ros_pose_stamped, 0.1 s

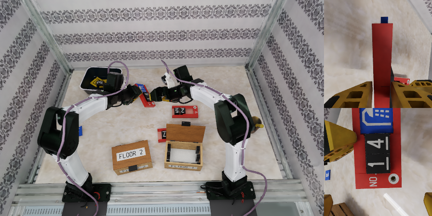R 402 -4 130, 16 78 -61, 43 -61 -67, 91. L 438 93 124, 54 -54 -64, 18 -67 72, 16. Camera -167 -41 893, 56 2 -83, -1 -100 -3
right_pose: {position: {x: 0.4025, y: -0.0044, z: 0.1298}, orientation: {x: -0.880, y: -0.166, z: -0.169, w: 0.411}}
right_gripper: {position: 0.0905}
left_pose: {position: {x: 0.4381, y: 0.0934, z: 0.1244}, orientation: {x: 0.886, y: 0.193, z: 0.229, w: 0.354}}
left_gripper: {position: 0.0159}

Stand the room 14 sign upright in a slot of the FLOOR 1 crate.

right_pose: {position: {x: 0.3986, y: -0.0013, z: 0.1219}, orientation: {x: -0.884, y: -0.163, z: -0.160, w: 0.409}}
right_gripper: {position: 0.0906}
left_pose: {position: {x: 0.4381, y: 0.0934, z: 0.1247}, orientation: {x: 0.886, y: 0.193, z: 0.229, w: 0.354}}
left_gripper: {position: 0.0057}
